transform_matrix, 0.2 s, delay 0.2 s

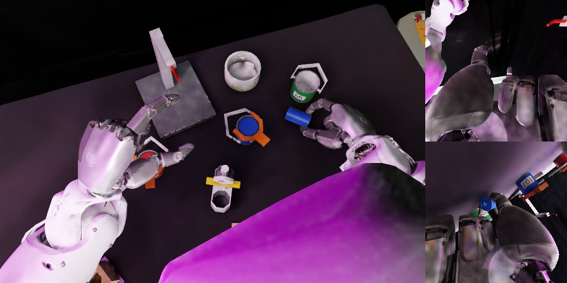R 425 -231 16, 44 48 -76, -74 68 0, 30, tips -42 -77 194, -40 -121 199, -24 -81 96, -2 -80 89, 17 -88 80. L 401 78 282, 27 -92 -27, 74 1 68, 72, tips -50 59 189, -52 147 194, -24 86 93, -4 87 86, 15 92 76. Camera 187 88 795, 31 -10 -94, -31 -95 0
right matrix: -0.512 -0.736 0.443 0.425 -0.560 0.677 0.478 -0.231 -0.651 -0.003 -0.759 0.016; gripper: 0.030; thumb: -0.042 -0.077 0.194; index: -0.040 -0.121 0.199; middle: -0.024 -0.081 0.096; ring: -0.002 -0.080 0.089; little: 0.017 -0.088 0.080
left matrix: 0.623 0.736 0.266 0.401 0.380 0.012 -0.925 0.078 -0.684 0.677 -0.272 0.282; gripper: 0.072; thumb: -0.050 0.059 0.189; index: -0.052 0.147 0.194; middle: -0.024 0.086 0.093; ring: -0.004 0.087 0.086; little: 0.015 0.092 0.076

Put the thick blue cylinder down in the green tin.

right matrix: -0.511 -0.737 0.442 0.425 -0.564 0.676 0.475 -0.232 -0.649 -0.006 -0.761 0.031; gripper: 0.021; thumb: -0.043 -0.076 0.195
left matrix: 0.622 0.737 0.266 0.401 0.380 0.013 -0.925 0.078 -0.685 0.676 -0.272 0.282; gripper: 0.074; index: -0.052 0.147 0.195
